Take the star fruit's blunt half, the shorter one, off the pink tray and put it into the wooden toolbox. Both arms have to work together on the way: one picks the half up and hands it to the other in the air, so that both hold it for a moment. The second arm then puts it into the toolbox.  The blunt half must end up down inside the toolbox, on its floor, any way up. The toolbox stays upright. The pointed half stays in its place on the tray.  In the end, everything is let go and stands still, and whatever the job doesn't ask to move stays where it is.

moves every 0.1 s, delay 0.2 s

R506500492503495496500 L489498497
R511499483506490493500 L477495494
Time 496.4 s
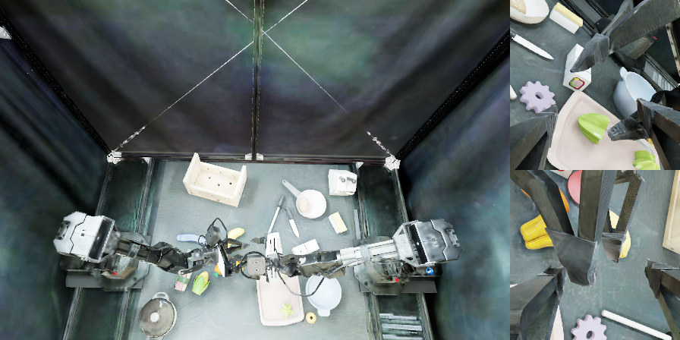C564 R501750299436570531497457590059 L503749299595521523531437429059

R515497475507486491500 L468489490502505502500
R516493468507484491500 L466485488503509505500
R516492469507484491500 L467482489505514508500
R517493470507484491500 L469479490508517510500
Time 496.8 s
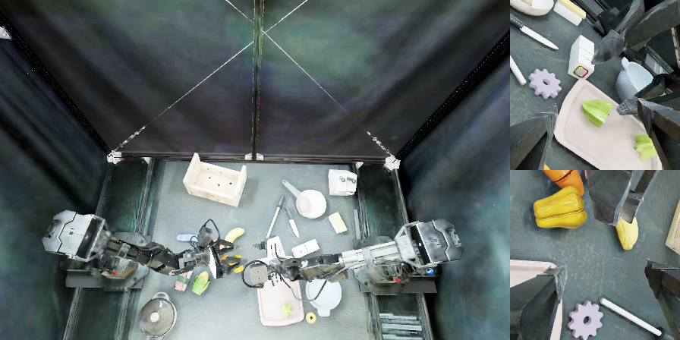C564 R505751294440574530481451585059 L495748297595524521532438428059

R517493470506483491500 L479472495512517509500
R516492470505483491500 L488465497514516508500
R516492470504483492500 L500463498516514508500
R515491470504483492500 L509459500517513507500
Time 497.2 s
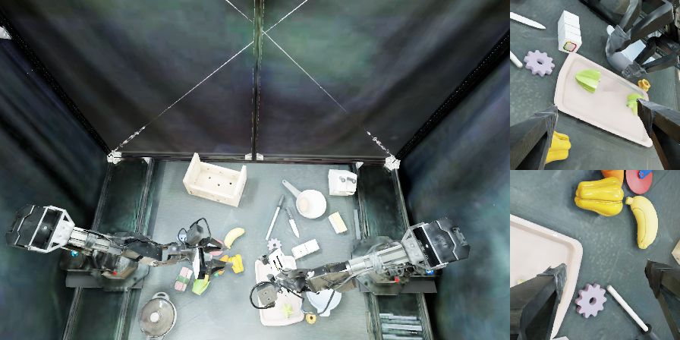C564 R512751285445580525457447573059 L485742293594535504523449417059

R513490470503482492500 L513460501517512507500
R512490470502482492500 L513462502517511507500
R511490471502482493500 L513462503519510507500
R511491471502482493500 L512462503520510507500
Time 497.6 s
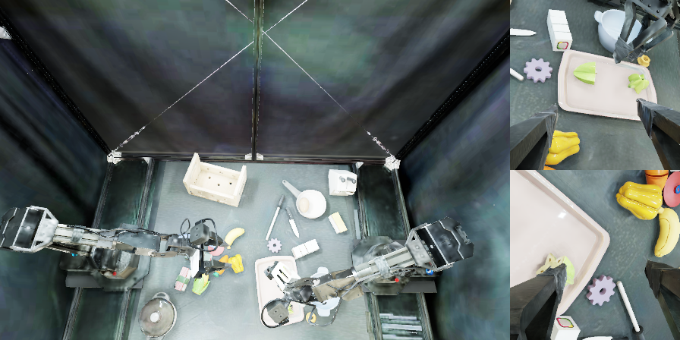C564 R518752276453586519434451557059 L486732292589546496512468406059

R511493471501481493500 L512463504520509508500
R511494471501482493500 L512465503519508509500
R511496472501482492500 L510475501512505505500
R510498472500482491500 L507485499505503501500
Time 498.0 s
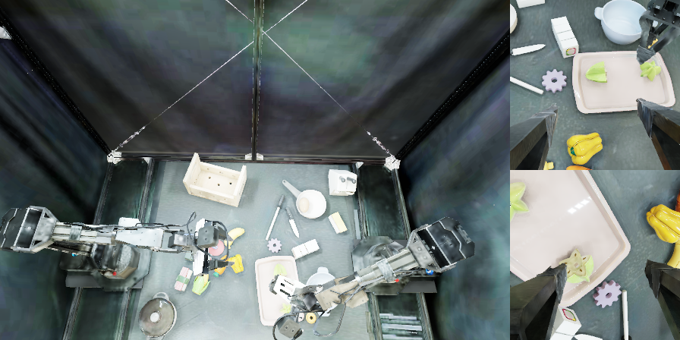C564 R524752268460591513417459538059 L489722293582557498503492400059

R510504473500482490500 L505490498
R510508475500483489500 L504490498
R508512477501483488500 L505490499
R507514478500483488500 L505489499
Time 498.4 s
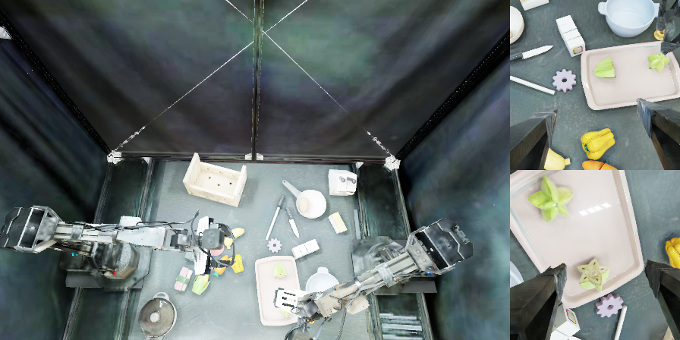C564 R529754261471595507406470517059 L490719294579561499500499400059

R505515482499485488500 L504493499
R503513486499488489500 L502496500
R501511489499491491500 L501498500
R500506492499495495500
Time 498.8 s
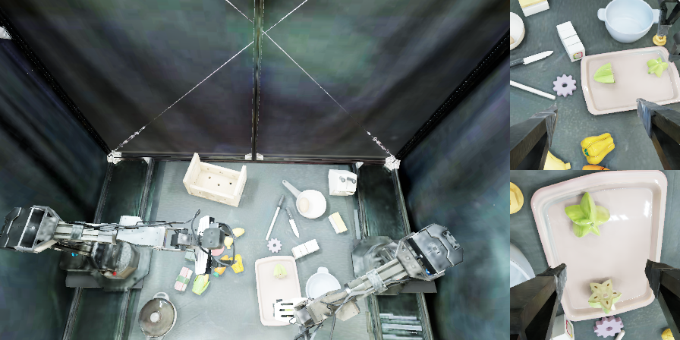C564 R532760256486599504401486497059 L491717294580559499499499400059

R498504495498496496500
R497503495498496497500
R497504496498496496500
R497504496498496496500
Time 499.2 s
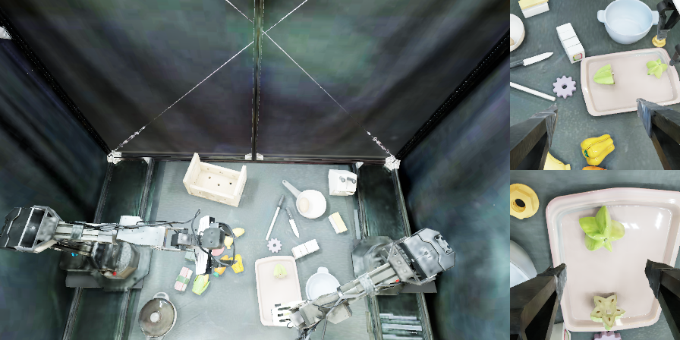C564 R533764254494600503401494489059 L492716294581559499499499400059

R497504496498496496500
R497504495498496496500
R497502496498498498500
R496498496
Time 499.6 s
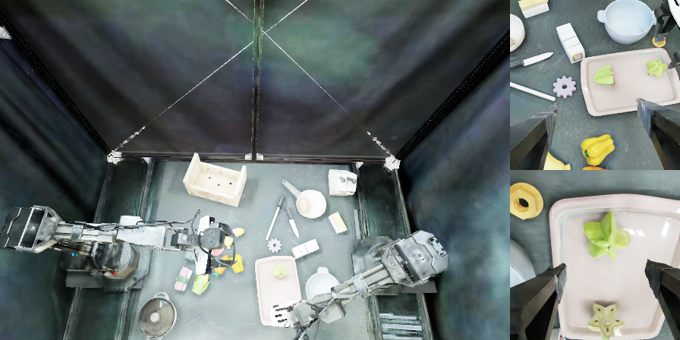C564 R533767254500600502401500484059 L492716294581559499499499400059

R496496496
R496496496
R496495496
R496496497
R497497498
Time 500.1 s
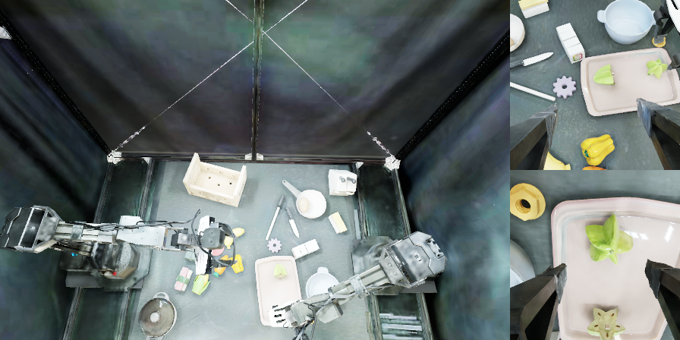C564 R534768254502600501402502483059 L492716294581559499499499400059

R498498498
R499499499
hold
hold
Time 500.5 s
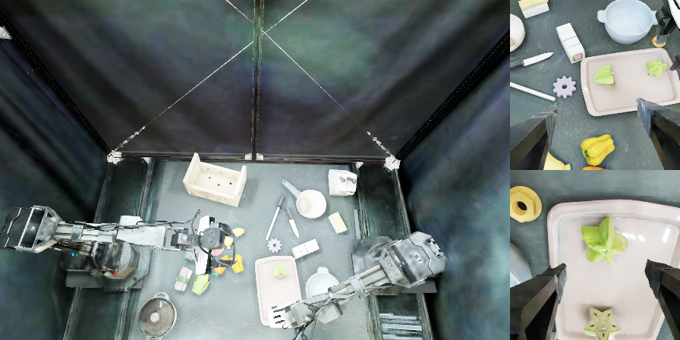C564 R533767253501600500402501483059 L492716294581559499499499400059

hold
R498510504500496500500
R497518507500494500500
R498520508501495499500
R502521506501497498500
R504520504
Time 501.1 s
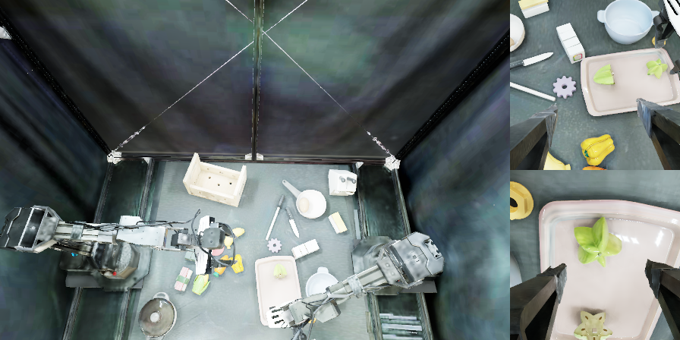C564 R531770254500600499403500478059 L492716294581559499499499400059

R505520503
R505517503501498499500
R505514502
R505513502
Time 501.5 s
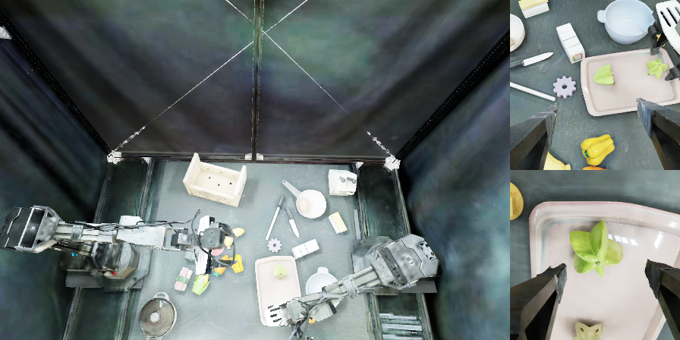C564 R530775254500600499403500476059 L492716294581559499499499400059

R506513503
R506514504
R506513503
R506510503
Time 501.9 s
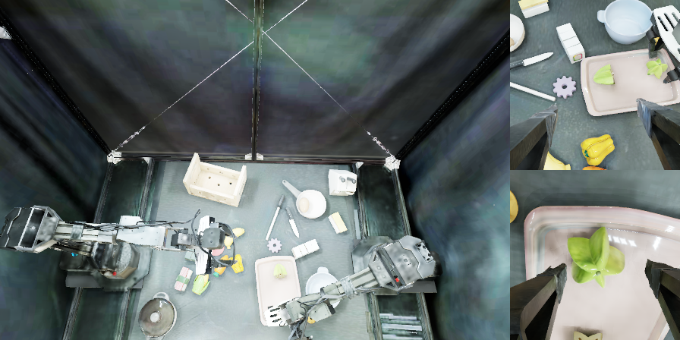C564 R530778254500600499403499475059 L492716294581559499499499400059

R505507503
R506505503
R505505503
R506505503
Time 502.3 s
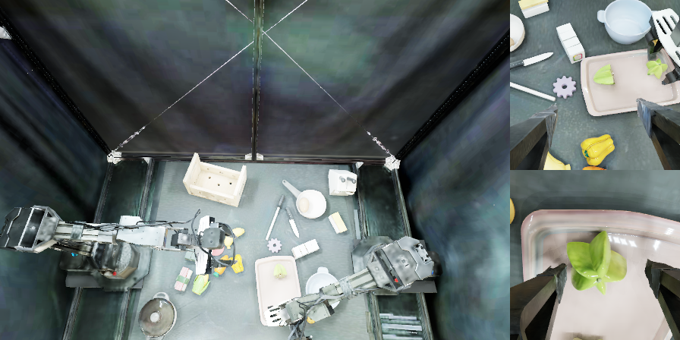C564 R530780254500600499403500475059 L492716294581559499499499400059

R505504503
R504504503
R503502501
R502501500
hold
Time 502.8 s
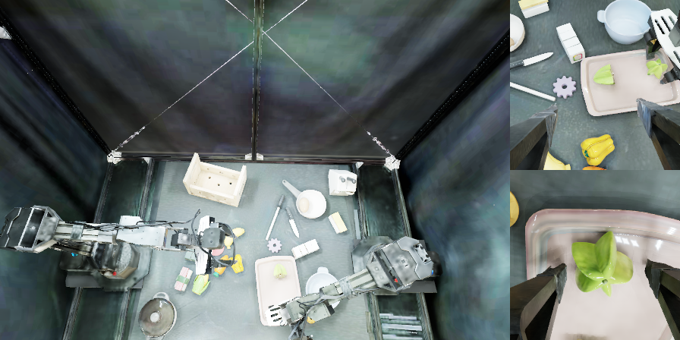C564 R531781255501600500403501475059 L492716294581559499499499400059

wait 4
R500500500500500500467
R500500500500500500467
R500500500500500500480
R500500500500500500483
